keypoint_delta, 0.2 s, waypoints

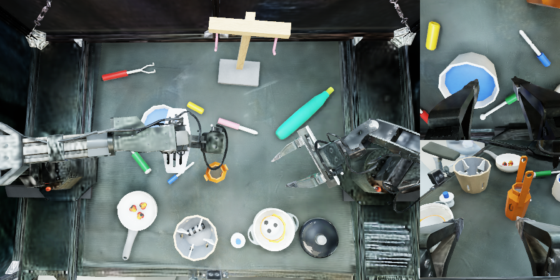R 165 680 -4, -81 41 -42, -46 0 89, 64. L -107 719 77, -4 100 7, -4 7 -100, 40. Camera 843, -3 99 11, 100 3 0

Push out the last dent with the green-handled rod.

R486504505502497495498498503 L482494471477499504501498510
